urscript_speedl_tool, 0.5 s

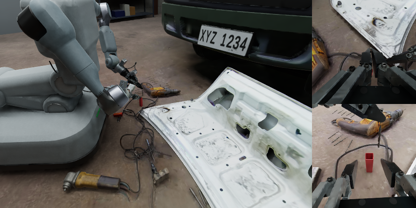R -144 717 1091, 40 57 72, 87 1 -49, 45. L -110 656 1118, 74 60 -30, -38 0 -93, 4. Camera 829, 0 58 81, 100 0 0

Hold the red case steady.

speedl(in_tool([0.000, 0.000, 0.000, 0.00, 0.00, 0.00]), a=5) # right
rq_move(144) # right
speedl(in_tool([-0.016, 0.005, -0.014, 0.00, 0.00, 0.00]), a=5) # left
rq_move(255) # left
